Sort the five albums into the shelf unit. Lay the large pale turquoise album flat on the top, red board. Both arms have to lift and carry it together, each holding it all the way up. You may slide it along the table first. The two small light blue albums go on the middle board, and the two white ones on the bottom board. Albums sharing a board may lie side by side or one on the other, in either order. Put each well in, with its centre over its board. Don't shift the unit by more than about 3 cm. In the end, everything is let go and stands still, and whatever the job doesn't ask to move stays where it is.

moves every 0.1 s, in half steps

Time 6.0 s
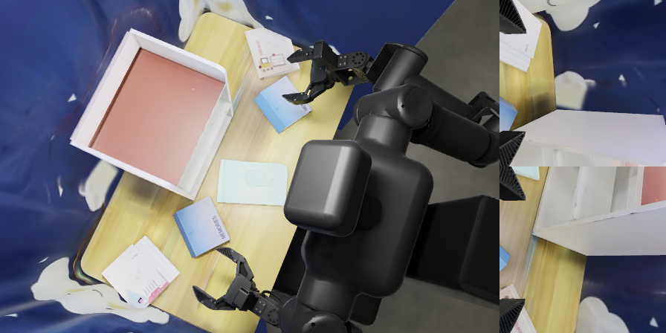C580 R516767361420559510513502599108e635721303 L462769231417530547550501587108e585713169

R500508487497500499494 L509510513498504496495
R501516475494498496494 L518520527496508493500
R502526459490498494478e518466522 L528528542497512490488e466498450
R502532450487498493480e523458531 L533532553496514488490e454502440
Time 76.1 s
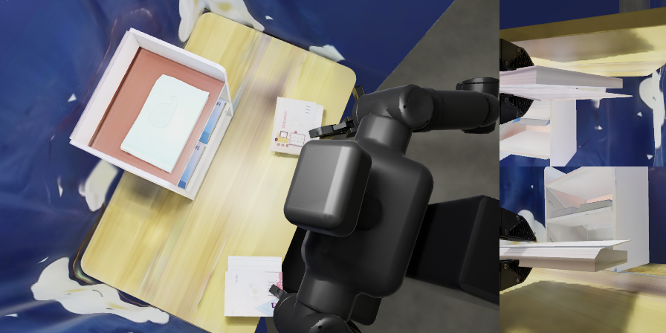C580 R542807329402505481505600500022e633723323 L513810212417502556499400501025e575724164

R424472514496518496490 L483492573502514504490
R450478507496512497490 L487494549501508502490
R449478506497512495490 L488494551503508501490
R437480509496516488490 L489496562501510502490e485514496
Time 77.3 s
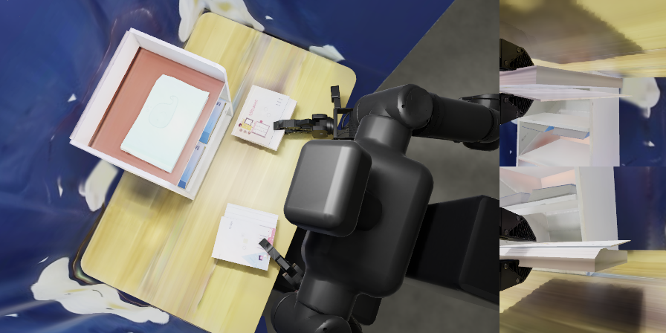C580 R516801333403522502522597492022e634723313 L506810247431506572495400503025e570731164

R497494499e503496519 L482488576501514493490
R497494499e502494521 L488488551500508496490
R497494495 L489488550500508496490
R496492497 L487492563498510492490
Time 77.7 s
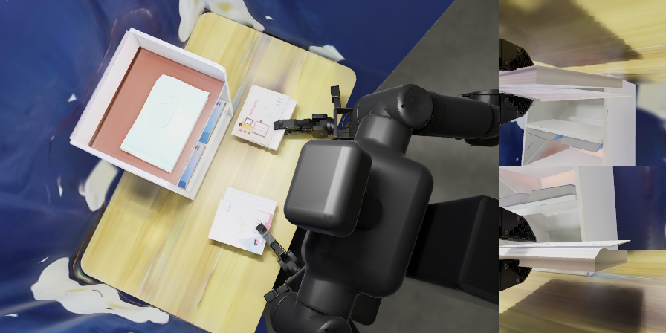C580 R516801333402522503522597491022e635722315 L504809258437511577490401506025e567733164

R497494499 L480484575501514493490
L487486549503508496490
L487488549501508497490
Re499498516 L490492559499510494490
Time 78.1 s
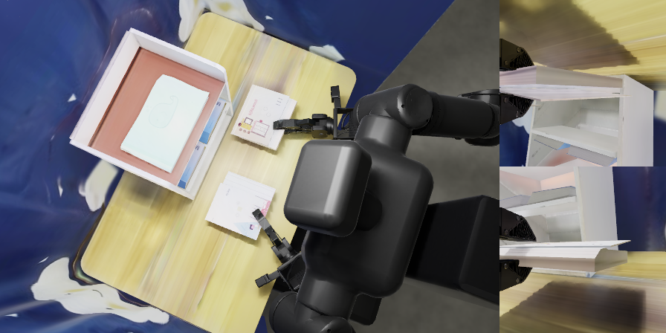C580 R515800333402521503521597491022e635722315 L501809270443515581485401508025e565736165

Re499498516 L484482562502510495490
L487486549500508496490
L491490531
L491490527502504499490
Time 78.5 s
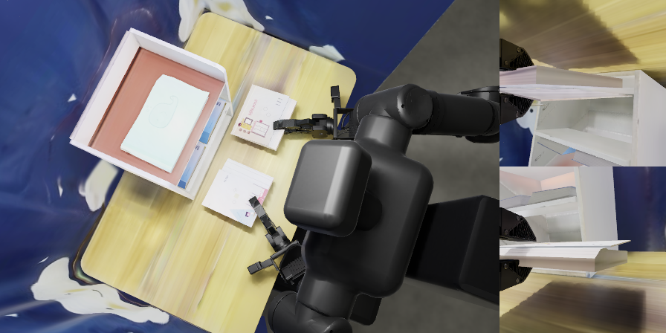C580 R515800333402521503521597491022e635721317 L499808278448518583483402510025e562740167

L496494527501504497490
L493490526503504496490
L495490521
L495492516
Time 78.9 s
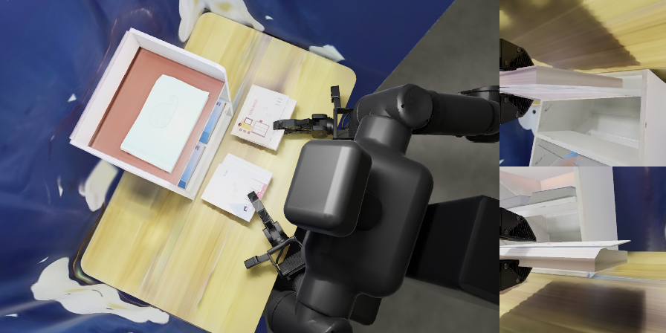C580 R515800333402521503521597491022e635721317 L498807282450519584481402510025e561741168

L496494515502502499490
L499494516
L498494514499502498490
L496494515
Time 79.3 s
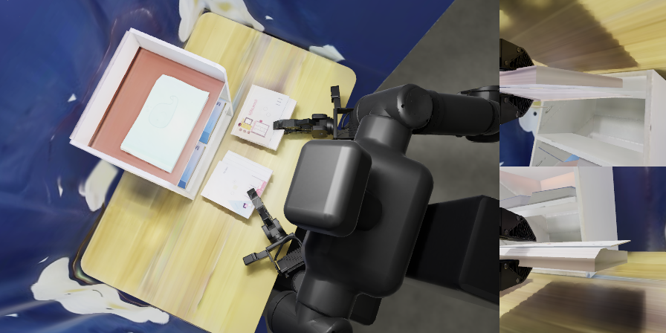C580 R515800333402521503521597491022e635721317 L498807284451520585480403512025e560742169

L496492511
L499492507
L502494504e491502496
L502494504e491502496
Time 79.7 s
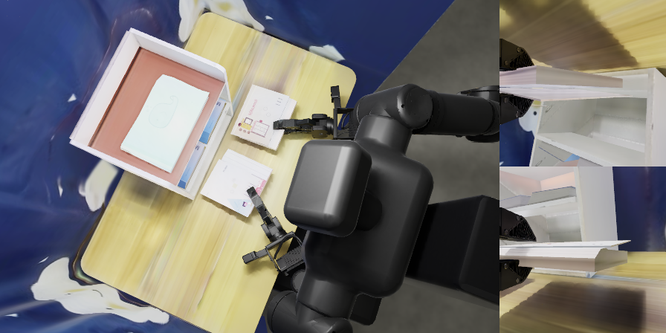C580 R515800333402521503521597491022e635721317 L497807285451520585480403511025e560743169

L499496503
L499496503
L499496503
hold
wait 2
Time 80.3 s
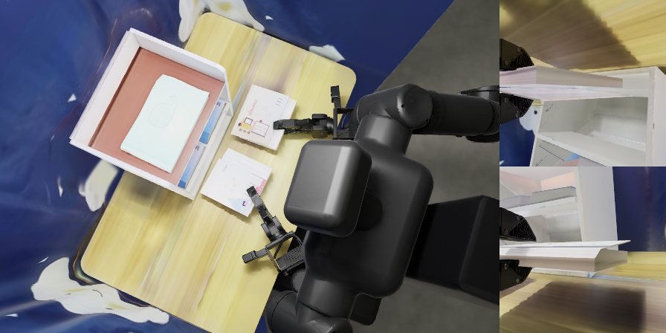C580 R515800333402521503521597491022e635721317 L497806285451520585480403511025e559743169

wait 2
L488500506
L474500511
L453502522
L438506527500498500490
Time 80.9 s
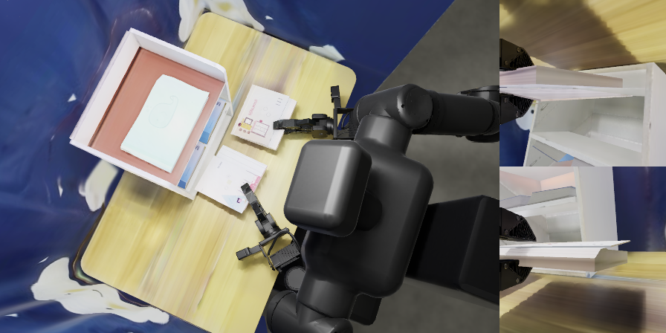C580 R515800333402521503521597491021e635721317 L491806288451519585480403510025e556746171

L448502522
L449504523
L443508529499498498490
L445502524
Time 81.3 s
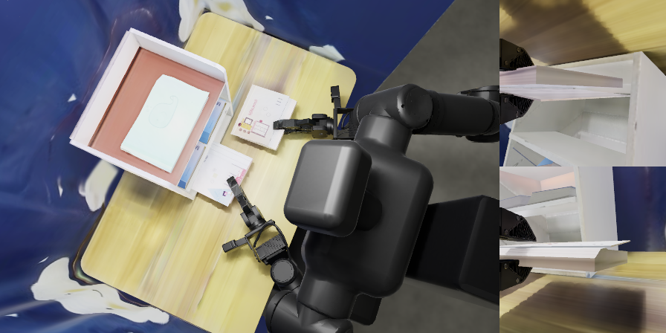C580 R515800333402521503521597491021e635721317 L480806294450519584479403510025e551751176

L446502523501496502490
L442506527
L447502524e457520517
L445502524498498501490e454520516
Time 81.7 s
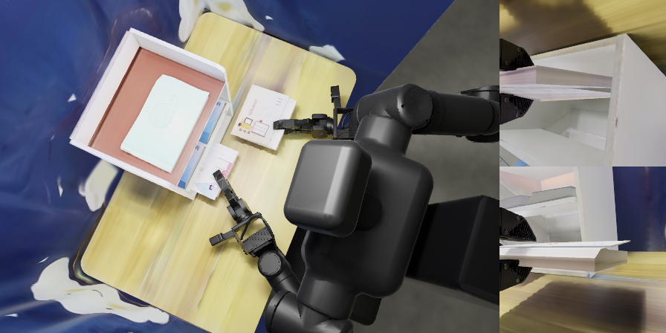C580 R515800333402521503521597491021e635721317 L470807298448519583480403509025e545755181

L443508529497498499490
L450502525
L448502526
L439506526500496500490
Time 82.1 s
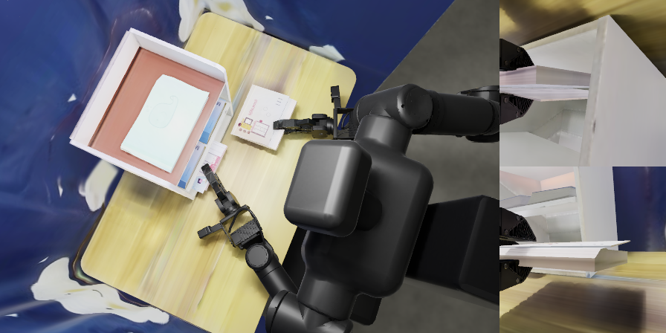C580 R515800333402521503521597491021e635721317 L459807304447519583479403509025e537758186

L446502523
L460508518e454508512
L464518514e448506508
L467518514
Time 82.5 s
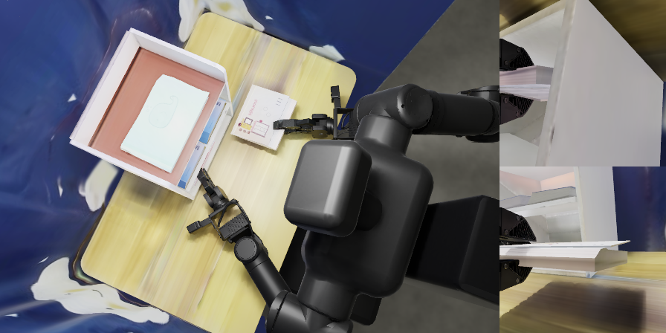C580 R515800333402521503521597491021e635721317 L451809307446519582479403508025e529760190

L471518514
L480502514492502497524
L485482514487502496524
L493486508479502495520e480498488
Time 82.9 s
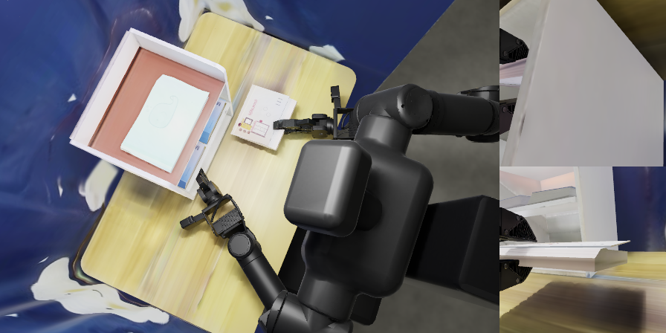C580 R515800333402521503521597491021e635721317 L447809310447526581477404516043e526761192

L500502504472502494508e478498488
L507510505471504492500
L508508507474504493500
L504510503472502494500
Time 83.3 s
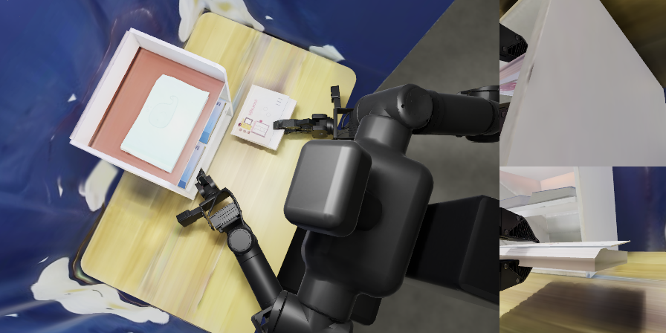C580 R515800333402521503521597491021e635721317 L448811310451545575472411535048e523761191

L503510505471502492500
L525502496484502495500e492498493
L544498485e511494472
L561508474
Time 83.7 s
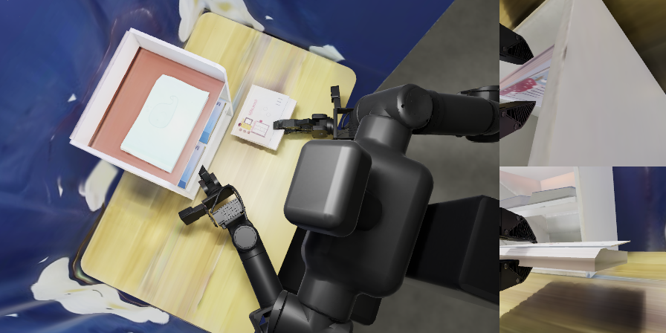C580 R515800333402521503521597491021e635721317 L453811309452553570470415544048e523760190

L562508476
R493500486 L564502472
R486500473 L570496469
R488500477 L549500477
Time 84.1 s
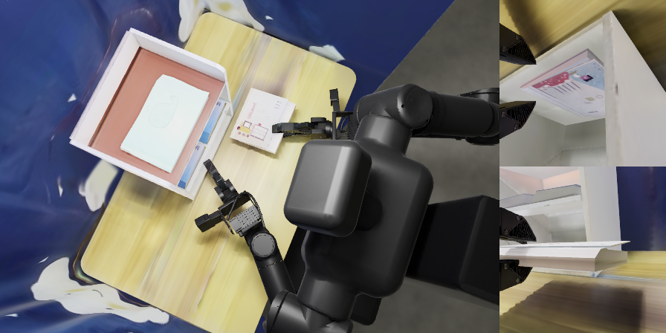C580 R514800330402521503521597491021e635722315 L465810304453553571471415544048e531758183

R478498466e495510491 L541498470501494502500
R468500446e491516482 L539490458505488506500
R465496435 L553496455504488504500
R466498437 L534496443505484506500
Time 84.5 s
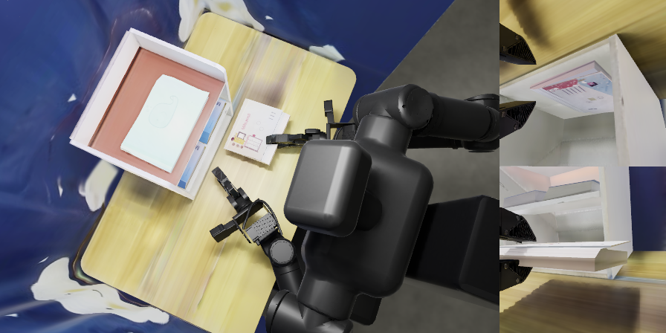C580 R509801320402522503522597491021e633724312 L471806297444546569472411537048e539755178

R466498437 L515494432508482507500
R464496433e486522480 L507498425508480507500
R463496436e486522489 L498498425507480510500
R463496431 L493498425507480510500
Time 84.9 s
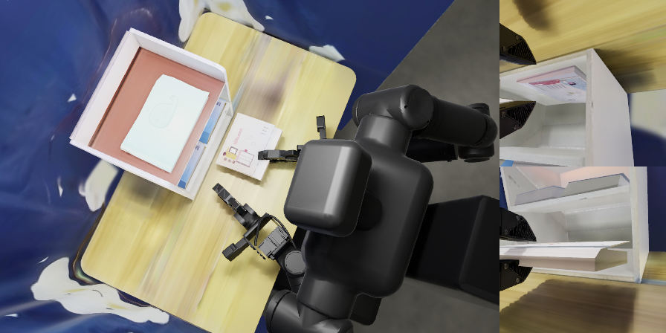C580 R503800307402522503521597492021e631728307 L471803283431536563475407526048e548750172

R464498433 L490498422507480510500
R477500460 L497504450504488503500
R483500471e489518514 L497506450504488503500e530484494
R483502471e488520522 L489496438506482508500e536482495
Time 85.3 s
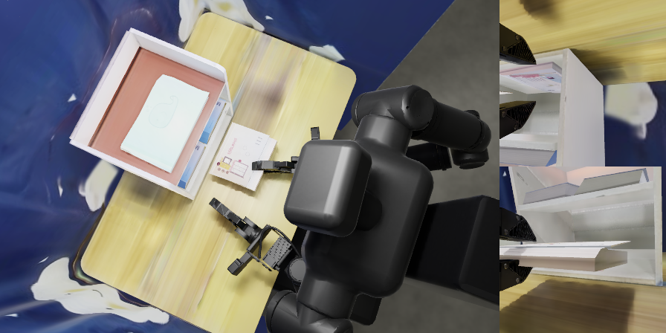C580 R498800299402521504521597491021e629731304 L468800272423528557478404517048e553746169

R481500458 L493502432505482506500
R485500470 L496506448504486504500
R491500487 L496506457502490504500
R496500497e493510526 L498506465501492502500
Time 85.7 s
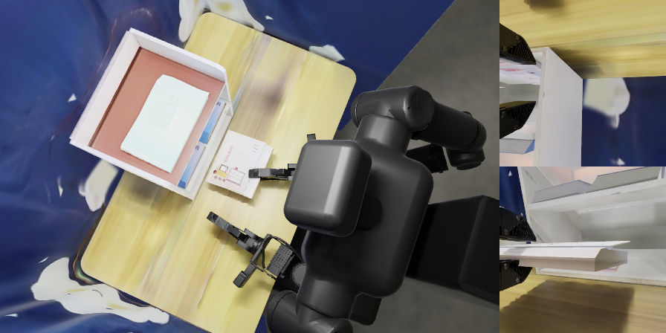C580 R496800295402521503521597491021e627733304 L467799263417521551481402511048e557744168

Re495510534 L497504468501492502500
R497500495 L498506474501492502500
R497500495 L498506479
L500508482500496500500
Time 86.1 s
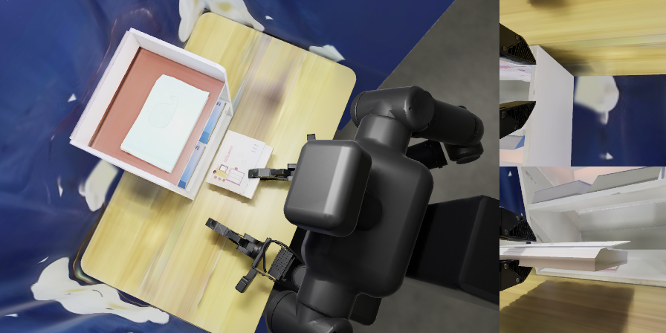C580 R496800294402521503521597491021e626734308 L466798258414519548483402508048e558743168

Re495506521 L500506482
Re495508525 L501508484500496500500
L501506484
L502508486500496500500
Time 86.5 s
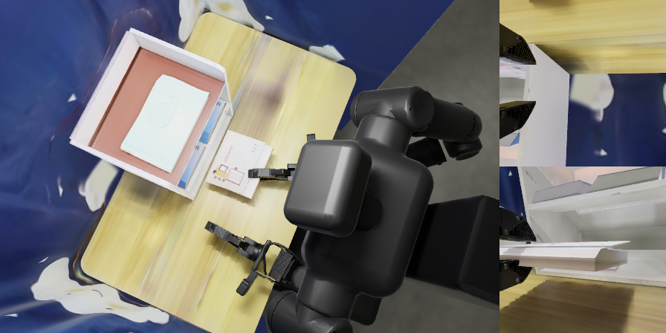C580 R496800294402521503521597491021e626735310 L465798256413517546484401507048e558742167

L501506488
L501508493
L502508495
Re496504515 L502508495
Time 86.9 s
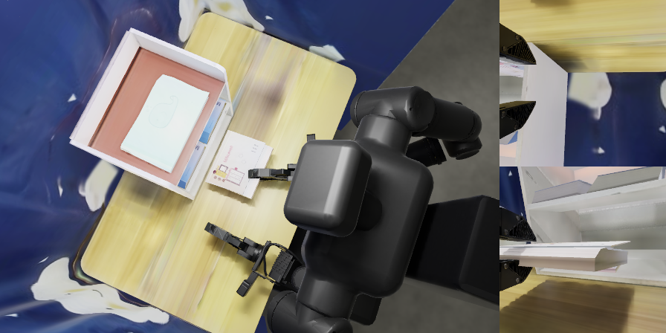C580 R496800294402521503521597491021e626735311 L465798255412516545485401506048e559742168

Re497504513 L502508495
L503508496
L503508496
L501506497
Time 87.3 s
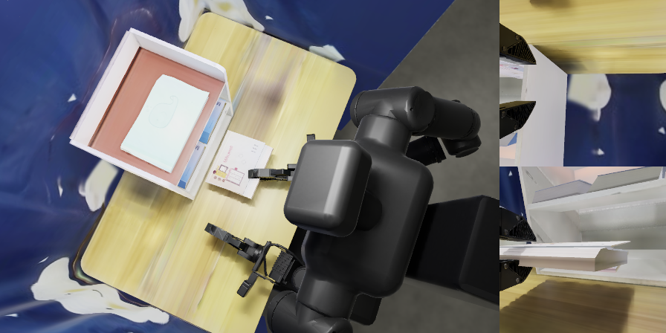C580 R496800294402521503521597491021e626735312 L465799255412517545484401507048e559742168

hold
hold
hold
hold
R486502507
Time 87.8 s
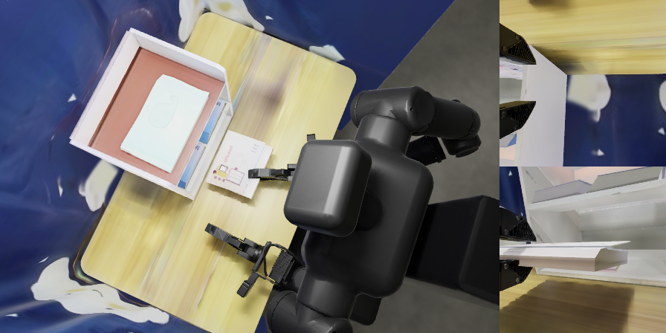C580 R496800294402521503521597491021e625736312 L465799255412517545484402507048e559742167

R472502512
R450502521
R436502528
R444498526
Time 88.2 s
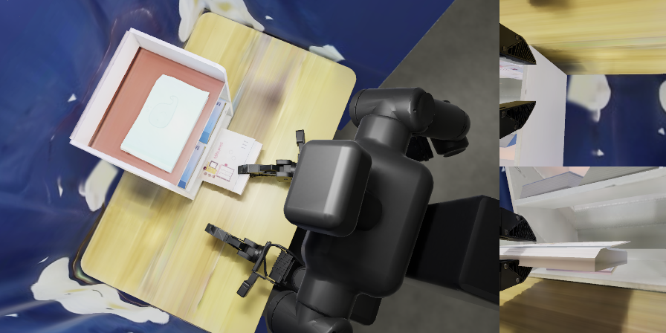C580 R487801298402522503522597491021e620741314 L465799255412517545484402507048e559742167

R444498526
R438504527
R442500527
R441498525
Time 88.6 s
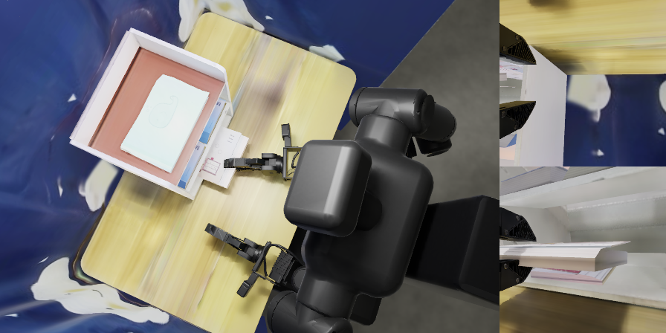C580 R476803303402522503522597491021e613747315 L465799255412517545484402507048e559742167

R436502528e450532521
R442498527e454528523
R441498525
R436504524
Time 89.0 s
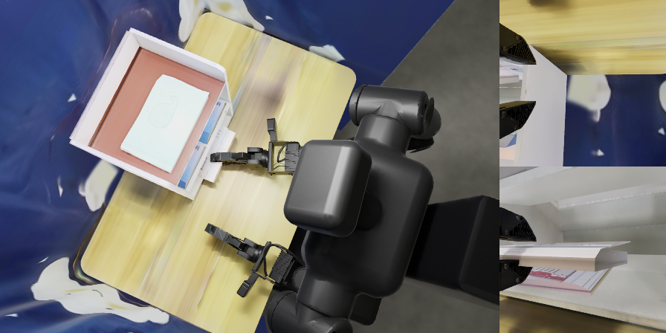C580 R465804308403522502522597491021e605752318 L465799255412517545484402507048e559742167

R443500524
R453502522
R458510519
R460514518e458514519
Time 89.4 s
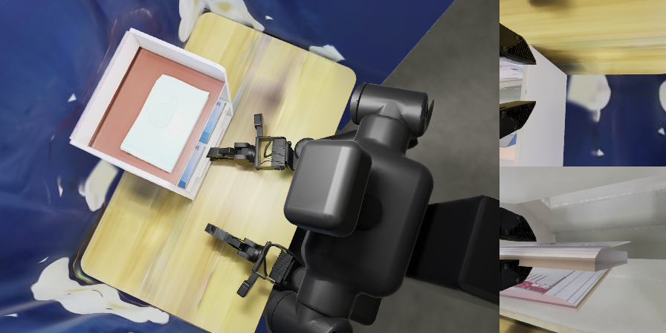C580 R455805312402521503520597491021e597755320 L465799255412517545484402507048e559742167

R466520517e461512520
R478508509504498494521
R487494505503498487521
R495494498504498478517
